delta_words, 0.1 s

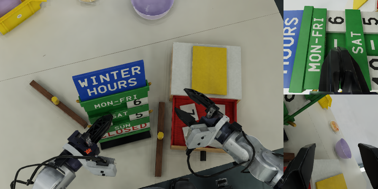R 98 766 234, -73 16 66, 30 -80 53, 57. L -74 726 184, 62 13 77, 5 98 -21, 0. Camera 939, 0 95 31, 100 0 0

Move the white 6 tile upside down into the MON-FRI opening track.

R left 11 up 14 near 6 tipaway 8 ccw 8 tipright 4 open 1 L right 0
